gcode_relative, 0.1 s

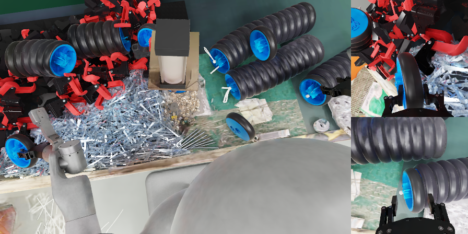R 347 -510 183, 55 2 -84, 27 -95 15, 55. L 312 551 113, 30 79 -53, 44 -61 -66, 36. Camera 115 74 944, 26 -4 -96, -17 -99 0

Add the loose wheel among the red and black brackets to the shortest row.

T1 G91 G1 X0.0 Y0.0 Z0.0 A0.0 B0.0 C0.0 S55.9
T2 G91 G1 X-0.5 Y3.6 Z2.5 A-0.1 B0.5 C0.0 S17.0
